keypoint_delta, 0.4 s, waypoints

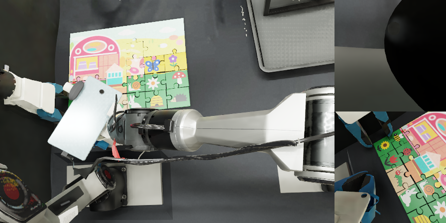R -272 668 106, -60 79 16, 43 15 89, 0. L -374 685 171, 3 100 3, -3 -3 100, 49. Camera 703, -16 96 21, 99 16 0

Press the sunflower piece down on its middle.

R500500500 L499497501500500511500502490
